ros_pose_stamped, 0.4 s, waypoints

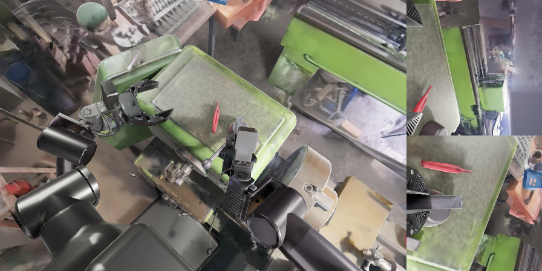R 438 88 110, 57 43 -70, 61 -79 1, 21. L 372 341 134, 93 -25 -28, -26 -97 0, 103. Camera 220 16 794, 20 22 -96, 73 -68 0
right_pose: {position: {x: 0.4379, y: 0.0884, z: 0.1101}, orientation: {x: -0.872, y: -0.299, z: -0.368, w: 0.122}}
right_gripper: {position: 0.0211}
left_pose: {position: {x: 0.3724, y: 0.3405, z: 0.1340}, orientation: {x: 0.794, y: -0.103, z: 0.595, w: 0.077}}
left_gripper: {position: 0.1030}

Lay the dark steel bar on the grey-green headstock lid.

right_pose: {position: {x: 0.4233, y: 0.2232, z: 0.1149}, orientation: {x: -0.848, y: -0.367, z: -0.351, w: 0.151}}
right_gripper: {position: 0.0000}
